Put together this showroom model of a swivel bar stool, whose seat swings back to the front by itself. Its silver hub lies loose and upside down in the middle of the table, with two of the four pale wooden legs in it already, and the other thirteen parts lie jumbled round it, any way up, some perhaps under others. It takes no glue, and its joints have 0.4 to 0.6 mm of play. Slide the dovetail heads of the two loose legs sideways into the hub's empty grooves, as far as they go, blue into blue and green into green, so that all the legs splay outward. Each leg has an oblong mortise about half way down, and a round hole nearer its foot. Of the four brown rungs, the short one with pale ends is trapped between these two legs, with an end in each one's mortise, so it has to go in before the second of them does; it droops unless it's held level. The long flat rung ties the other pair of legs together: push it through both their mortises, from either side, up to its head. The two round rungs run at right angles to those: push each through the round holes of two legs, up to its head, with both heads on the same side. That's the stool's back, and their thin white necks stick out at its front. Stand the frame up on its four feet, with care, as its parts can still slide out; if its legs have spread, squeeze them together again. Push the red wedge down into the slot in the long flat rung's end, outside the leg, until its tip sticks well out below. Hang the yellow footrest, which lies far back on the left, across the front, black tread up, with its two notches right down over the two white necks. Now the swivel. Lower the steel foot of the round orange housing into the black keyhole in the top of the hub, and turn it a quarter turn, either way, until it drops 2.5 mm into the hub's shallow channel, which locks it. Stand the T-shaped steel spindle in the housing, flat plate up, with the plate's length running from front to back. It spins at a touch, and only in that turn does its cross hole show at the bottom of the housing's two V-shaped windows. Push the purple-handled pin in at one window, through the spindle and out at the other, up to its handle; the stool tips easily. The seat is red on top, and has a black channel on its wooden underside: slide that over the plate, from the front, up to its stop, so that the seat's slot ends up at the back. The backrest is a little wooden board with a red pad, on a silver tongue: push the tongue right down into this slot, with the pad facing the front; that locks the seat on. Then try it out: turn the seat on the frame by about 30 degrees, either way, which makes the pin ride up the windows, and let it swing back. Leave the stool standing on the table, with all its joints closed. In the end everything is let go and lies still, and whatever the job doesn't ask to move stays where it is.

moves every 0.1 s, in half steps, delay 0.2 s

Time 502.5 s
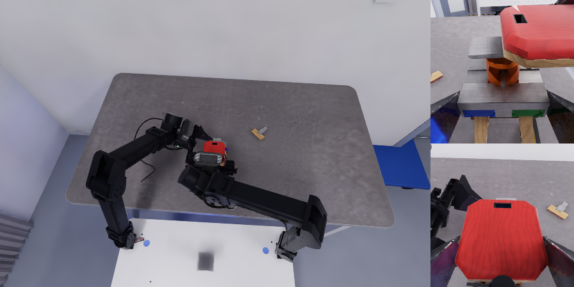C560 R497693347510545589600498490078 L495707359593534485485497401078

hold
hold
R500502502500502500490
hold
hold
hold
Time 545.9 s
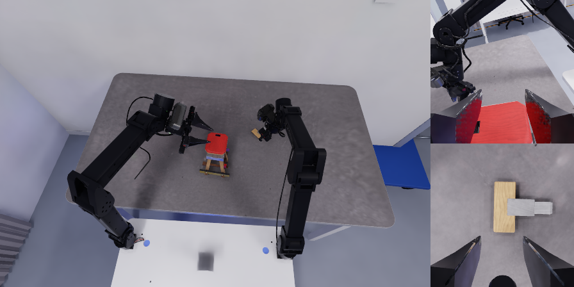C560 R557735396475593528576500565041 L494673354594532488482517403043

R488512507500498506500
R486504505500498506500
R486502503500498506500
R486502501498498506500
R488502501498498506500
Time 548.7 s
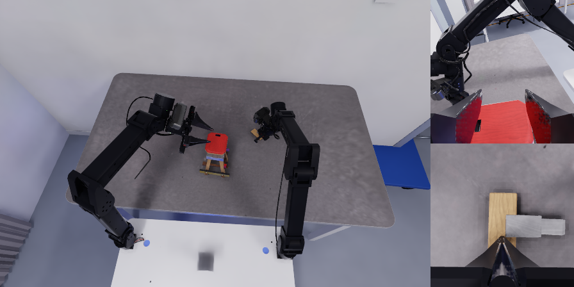C560 R553745399472592528576503565000 L494673355594532488482517403043

R502506496
R500506496
R500506496
R502506498
R500504498
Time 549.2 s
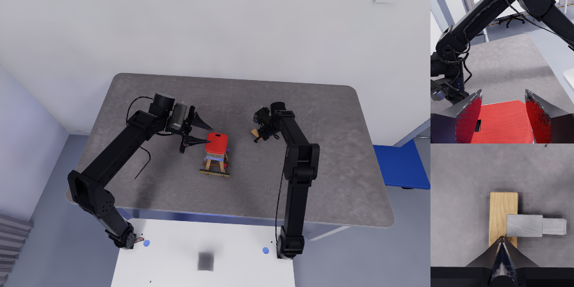C560 R553745399473592527576503565000 L494673355594532488482517403043

R500504498
R500504498
R502504498
R502504498
R500504498
R500504498
R500504498
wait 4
R500502498500500500540
R500502498500500500540
R506502504502500498532
R515504511504502494513
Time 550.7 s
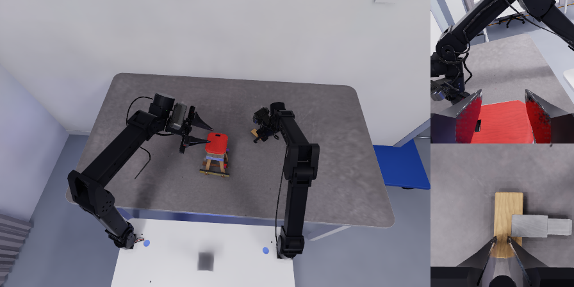C560 R551745397470592525575507566029 L494673355594532488482517403043

R519504513506504494505
R521504511504504494500
R521504513506504494500
R521504511504504494500
R520484507506502496500
R522464503508502498500
R528452499508502498500
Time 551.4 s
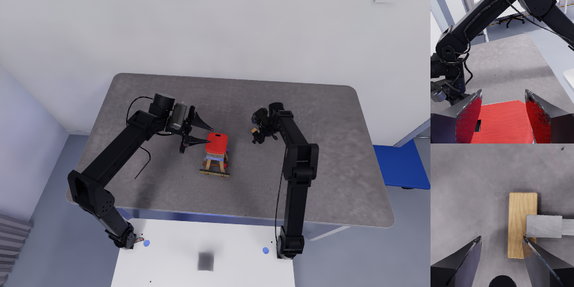C560 R550745397469592525574507567040 L494673355594532488482517403043

R524438497508502500500
R508446506508500502500
R502462510508498502500
R498474510508498502500
R499476512508498502500
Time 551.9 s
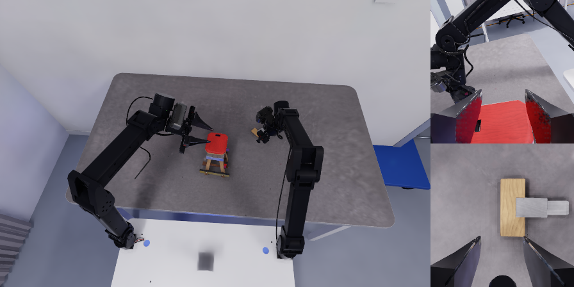C560 R555740395472593524576506565041 L494673355594532488482517403043

R499476512510498502500
R499474512510498502500
R500478510508500502500
R498486508
R498492506
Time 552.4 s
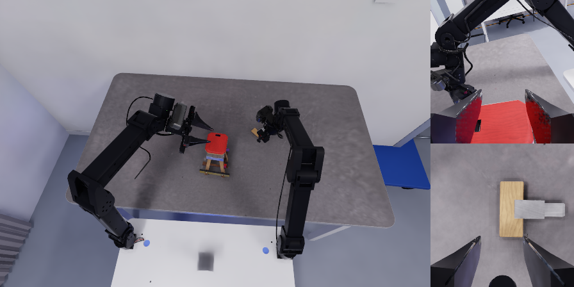C560 R555738395472592526576504565041 L494673355594532488482517403043

R498494502
hold
hold
hold
hold
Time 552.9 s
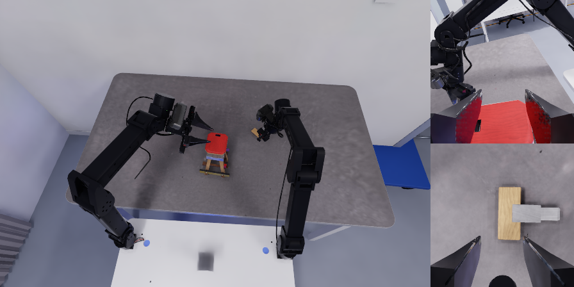C560 R555736396471592528575504566041 L494673355594532488482517403043

R500516506498500498500
R498528510496498496500
R500528510496498496500
R500526506
R498522506
R498522506
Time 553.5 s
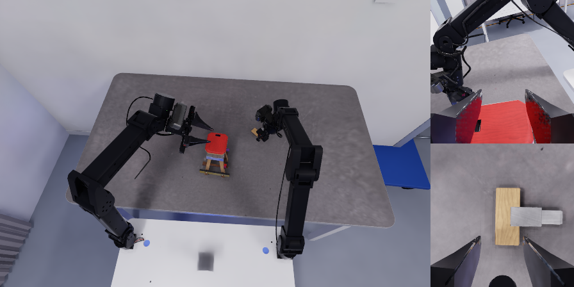C560 R555740398472592526575504566041 L494673355594532488482517403043

R498522504
R500516502
R500518502
R500520502
R498524502
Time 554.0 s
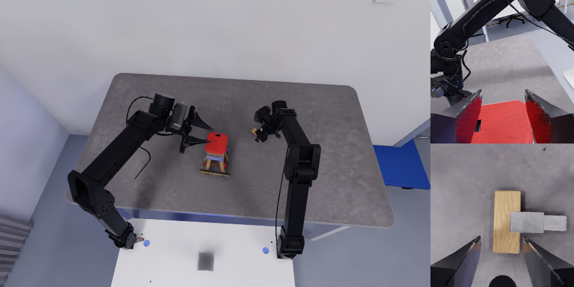C560 R554743399471592527575504566041 L494673355594532488482517403043

R500518500498502496460
R502512500498502496460
R502508498496500498473
R500510496496500498492
R500508496
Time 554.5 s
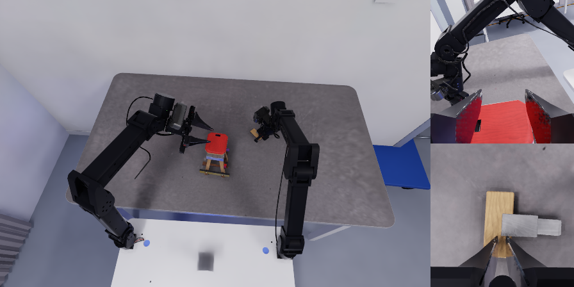C560 R554745400472592527575503566004 L494673355594532488482517403043

R500508496
R500508496
R500508496
R500508496
R500506496
R500506498
R500506498
R500506498
R500506498
R500504498
R500504498
R500504498
R500504498
R500504498
R500506498
R500504498498500500540
R500504498498500500540
R506504502500500498532
R514506509504502494513
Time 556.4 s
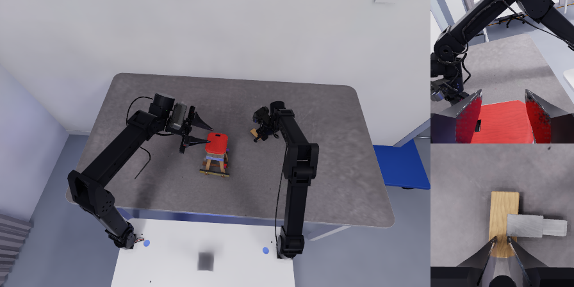C560 R552745399471592525575506566020 L494673355594532488482517403043

R518506509504504494500
R520506509504504494500
R520506509504504494500
R518506509504504494500
R520486505506502496500
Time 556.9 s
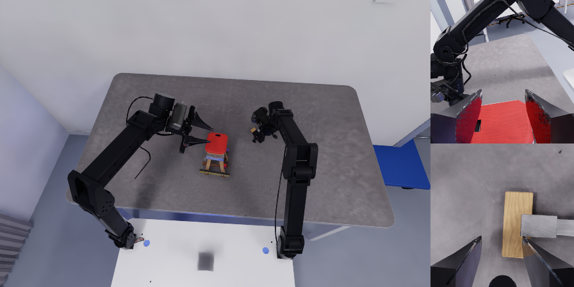C560 R550745398470592524574507567039 L494673355594532488482517403043

R522464501508502498500
R526452497506502498500
R524438497506502500500
R512448501508500502500
R506464506508498502500
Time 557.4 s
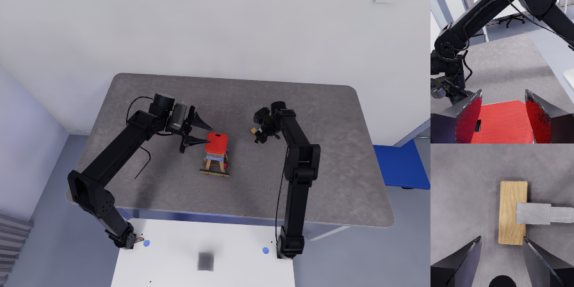C560 R554742396472593524575506566040 L494673355594532488482517403043

R502476508506498502500
R502478508506500502500
R502478510508500502500
R503478512508500502500
R502482510506500502500
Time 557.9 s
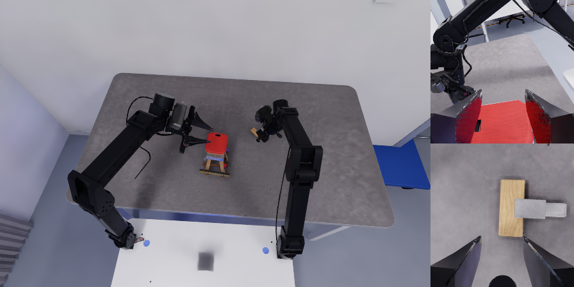C560 R554739396472593525575505566040 L494673355594533488482517403043

R500486506
R498492502
R498494502
hold
hold
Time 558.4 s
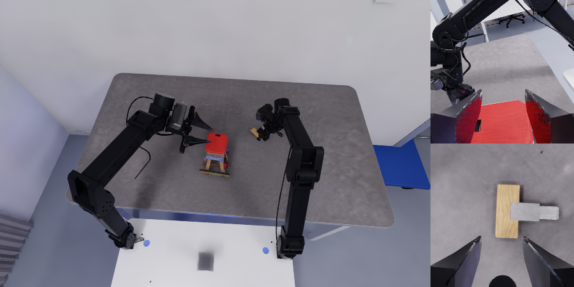C560 R555737397471592527575504566040 L494673355594533488482517403043

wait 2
R496516504498502498500
R492526508498504496500
R494530508496504496500
R494530506
R498526506
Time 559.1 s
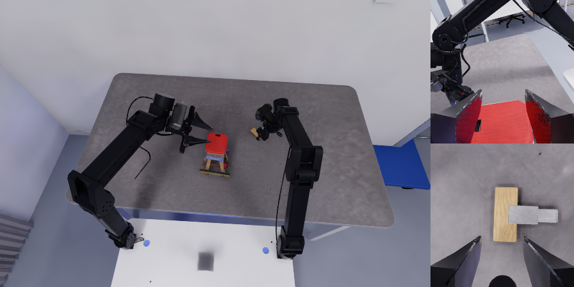C560 R554739398472592527575504566040 L494673355594532488482517403043

R498524506
R498522504
R498522504
R498524502
R498524502
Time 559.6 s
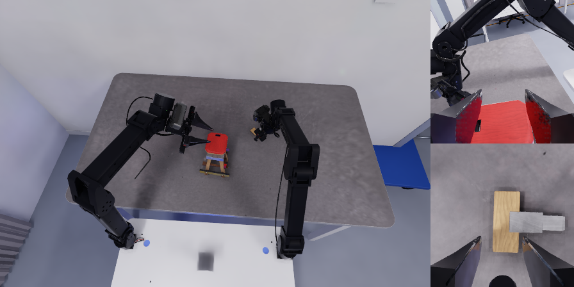C560 R553743400472592527575504566040 L494673355594532488482517403043

R500518500498502496460
R502514498498502496460
R502510498498502498474
R502510498498502498493
R502510498
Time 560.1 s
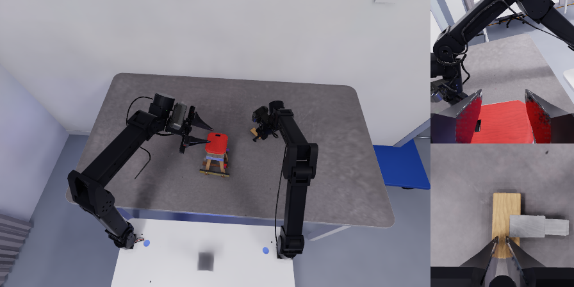C560 R552745400473592527576503565000 L494673355594533488482517403043

R502510498
R502508498
R502506498
R502506498
R502506498
R502506498
R502506498
R502504498
R502504498
R502504498
R500504498
R500504498
R500504498
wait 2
R500504498500500500540
R500504498500500500540
R504504502500502498532
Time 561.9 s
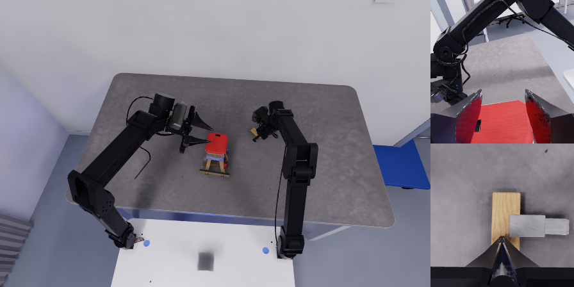C560 R552745400473592527576504565005 L494673355594533488482517403043

R512504503500502496513
R514506503
R514506501
R514504501
R514504501
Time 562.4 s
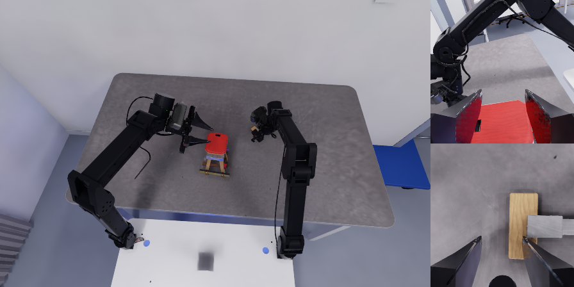C560 R550745400471592526575505566039 L494673355594533488482517403043

R516484495502502498500
R518464491504500502500
R519450487
R511438487
R498448494504498504500
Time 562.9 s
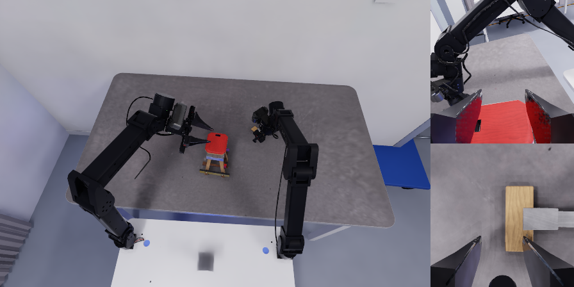C560 R554743398474593526577504564040 L494673355594533488482517403043

R490464500504496504500
R490474500504496506500
R488476503504496506500
R488478503504496506500
R488476503504496506500
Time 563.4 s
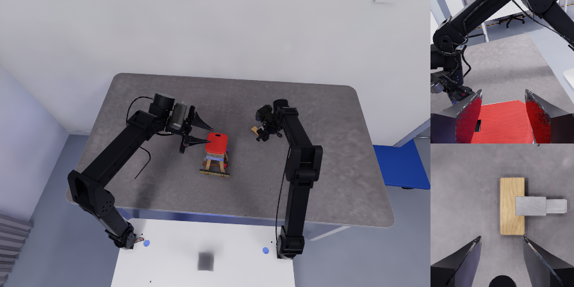C560 R555739397474593526577503564040 L494673355594533488482517403043

R490480502504498506500
R492486502
R496494500
hold
hold
hold
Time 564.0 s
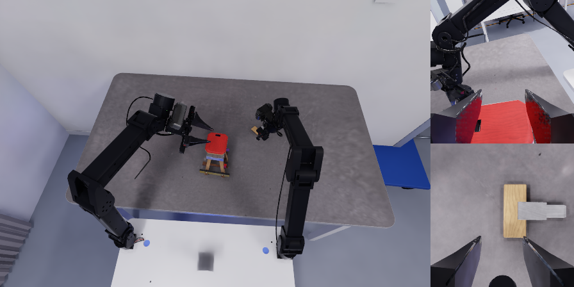C560 R554737398472592528576504565040 L494673355594533488482517403043

hold
R492498500498514498510 L514514493508496504493
R486498499498528494510 L527526487518492509493
R486498501498538490516 L533528484525490511500
R494500504497542488512 L531524487529486511500
R502500504499544488507 L530522489528484509500
R502500504499546488500 L528518489528484507500
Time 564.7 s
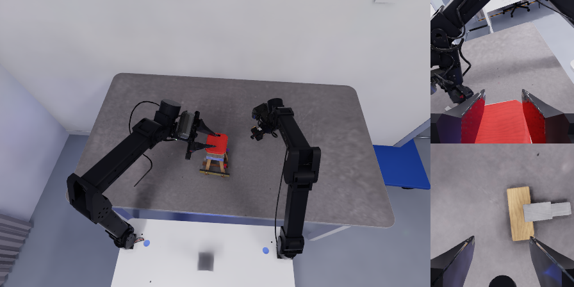C560 R550736397481593531587502550058 L500679351592540497485528405037

R500496504503546488512 L524514491526482503500
R500492504505544488512 L524510489526482501500
R502490506508544490507 L520504489526480499500
R502490506510546490500 L517500487526480497500
R502490506512546489512 L513496487526478493500
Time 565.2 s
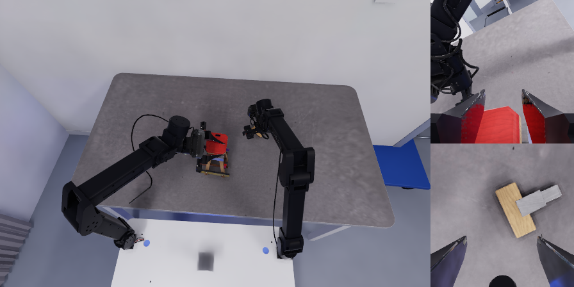C560 R548735397499593536598494520069 L506684346589543516494546412037

R502490506514544491512 L509492486524478491500
R502490506516544491507 L505488486524478489500
R504488506516544491500 L501484484521476487500
R502488504518544491500 L497484484519476485500
R504490506520544491500 L495482484519476483500
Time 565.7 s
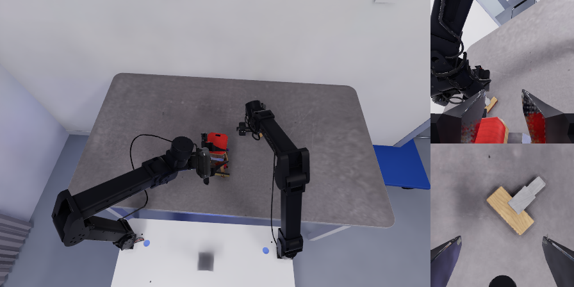C560 R546734398515590541599489490079 L509685341587535534507561421037

R504492506522542491500 L489482482517476479500
R504496506522542491500 L485480481515476477500
R504500506524542491500 L481480481513476477500
R504502506524542491500 L477482481513476477500
R504506508526540491500 L473486479511476475500
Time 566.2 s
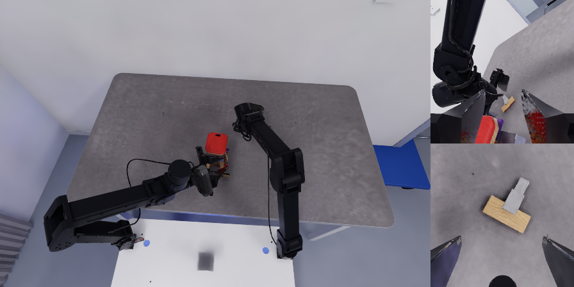C560 R544732398531583546591488459079 L508685335583520552525569432037

R506510506526540491500 L471488479509474474500
R506512508528540491500 L469496479507474474500
R508512510530536491500 L469504479507474476500
R510506508522526491500 L477498489505482482500
R516504509514516491500 L486502495503486488500
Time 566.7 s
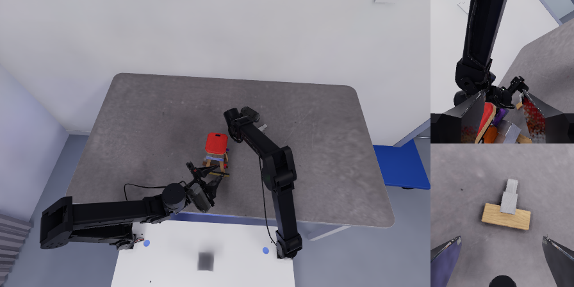C560 R542735400549571550574496432079 L502686328574502567548568445037

R520508509508510492500 L492510496504490492500
R520508509506508494500 L496518494504492496500
R518506507504506494500 L496510496504492496500
R520506505504506492500 L494506496502492496500
R518508505504506492500 L494506498502492496500
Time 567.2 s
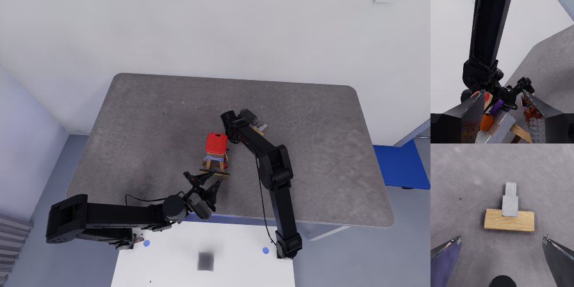C560 R542737402552568551570500428079 L502690326570498571554567449037

R518508505504506492500 L494508498502494496500
R520508505504506492500 L494508496502494496500
R520506503502506492500 L494504498502494496500
R516502501502506492500 L494500500
R514500499502504492500 L494496502
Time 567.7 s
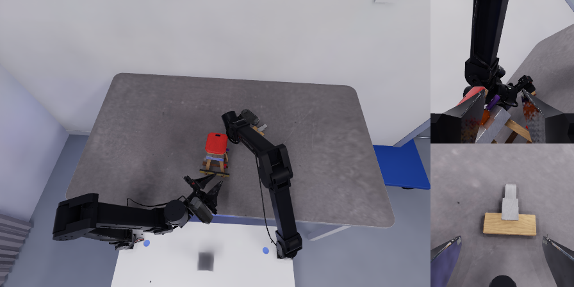C560 R544739403553567551568501427079 L502693325568497574556568452037

R514498499502504492500 L494496502
R514498499502504494500 L494498502
R514498499500504494500 L494498502
R510500500500502494500 L496498502
R506500500
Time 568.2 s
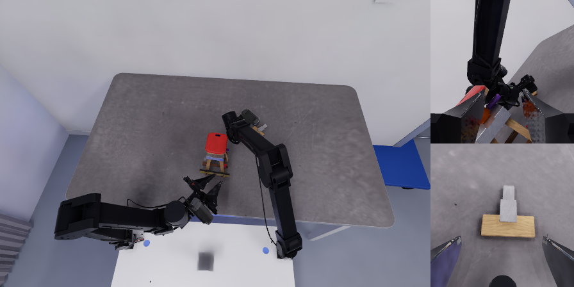C560 R544739403555566551568501426079 L501693325567496574557567453037

hold
hold
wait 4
R508510506500502498500
R515520511
R515516511498502498500
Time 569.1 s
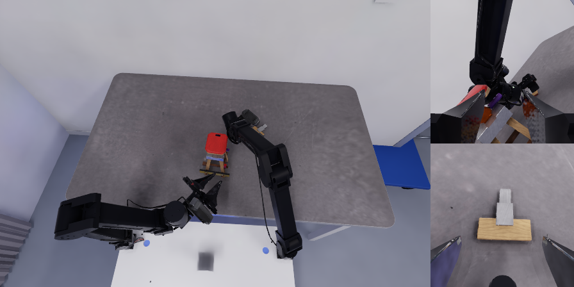C560 R546739403557565550567499426079 L501693325566495575558567453037

R513510511
R510510510
R508512510
R508512510
R504508506
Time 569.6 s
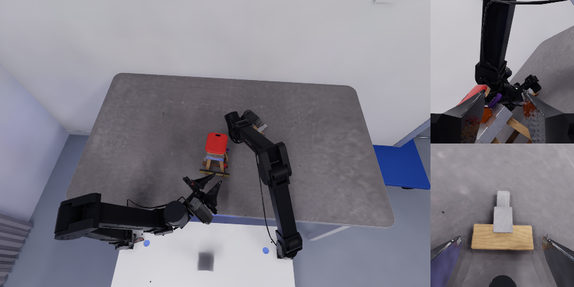C560 R549743405559564549566497425079 L501693325566495575558567453037

R504506506
R504508508
R506512508
R502510506500500502460
R498504504500500502460
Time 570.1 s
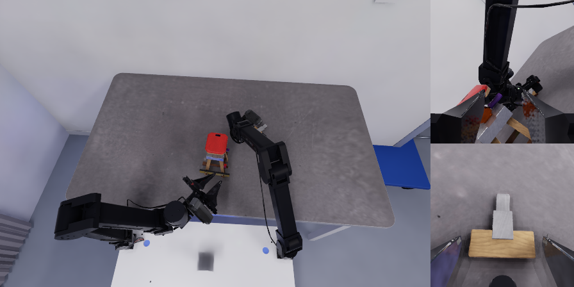C560 R551745407559564549566497425079 L501693325566495575558567453037

R496502502500500502460
R496504498500500504460
R498506498498500504465
R498506498498500504480
R498506496
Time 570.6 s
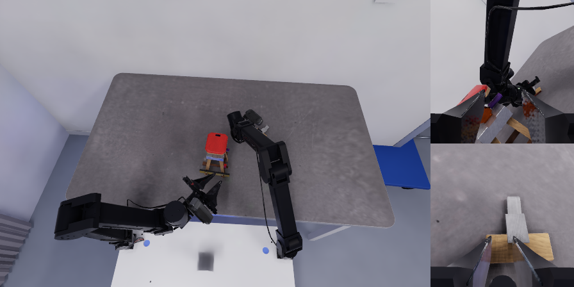C560 R551745408559563550565498424003 L501693325566495575558567453037

R498506496
R496504496
R498504498
R498504498
R498504498
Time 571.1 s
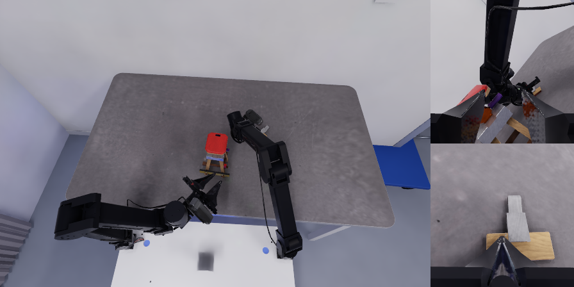C560 R551745408559564549565498424000 L501693325566495575558567453037

R498504498
R498504498
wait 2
R500502498500498500540
R500502498500498500540
R496502504500498500540
R492504506500498502540
R494504504500498502538
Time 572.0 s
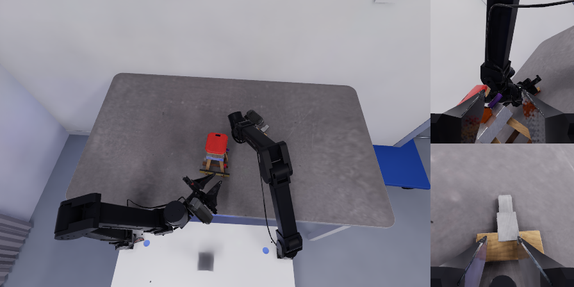C560 R553745407560564549565497424042 L501693325566495575558567453037

R502500498500500498523
R506500496500502496509
R508502496
R506502496
R504500498
